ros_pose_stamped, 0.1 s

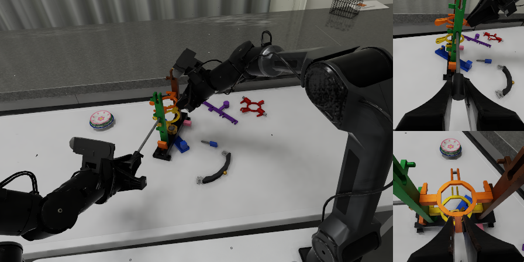R 394 -28 142, 28 64 -71, 92 -40 0, 8. L 219 93 129, 83 -42 -37, -41 -91 11, 15. Camera -172 -31 582, 72 -4 -70, -9 -99 -4
right_pose: {position: {x: 0.3938, y: -0.0275, z: 0.1423}, orientation: {x: -0.775, y: -0.507, z: -0.316, w: 0.206}}
right_gripper: {position: 0.0077}
left_pose: {position: {x: 0.2193, y: 0.0926, z: 0.1295}, orientation: {x: 0.816, y: -0.145, z: 0.536, w: 0.161}}
left_gripper: {position: 0.0145}

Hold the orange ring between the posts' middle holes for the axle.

right_pose: {position: {x: 0.3927, y: -0.0260, z: 0.1422}, orientation: {x: -0.773, y: -0.509, z: -0.315, w: 0.209}}
right_gripper: {position: 0.0000}
left_pose: {position: {x: 0.2114, y: 0.0976, z: 0.1280}, orientation: {x: 0.817, y: -0.141, z: 0.536, w: 0.161}}
left_gripper: {position: 0.0000}
